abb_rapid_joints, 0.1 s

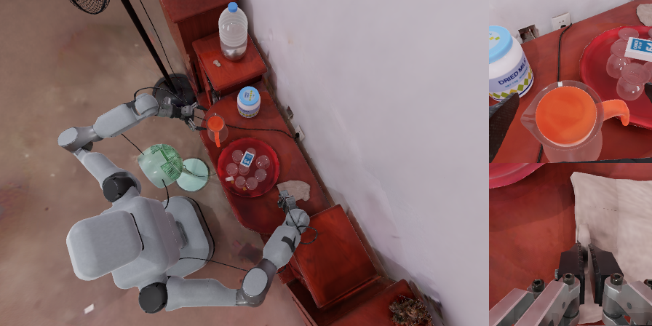R joints -150 -67 86 54 60 -13 -48, 649 -70 30, 13 41 -90, 99 -12 9, 9. L joints 127 -28 -101 -114 -63 34 35, 429 432 262, 76 -34 -55, -42 -91 -1, 100. Camera 397 -95 1366, 10 21 -97, 91 -41 0
T_ROB_R: MoveAbsJ [-149.5,-67.1,85.6,54.0,60.4,-13.0,-48.0], vmax, fine, tool0;
T_ROB_R: g_MoveTo 8.7;
T_ROB_L: MoveAbsJ [126.9,-28.4,-101.2,-114.2,-62.9,33.7,35.0], vmax, fine, tool0;
T_ROB_L: g_MoveTo 100.4;

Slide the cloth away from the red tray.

T_ROB_R: MoveAbsJ [-149.5,-67.2,85.8,54.0,60.4,-13.0,-48.1], vmax, fine, tool0;
T_ROB_R: g_MoveTo 0.0;
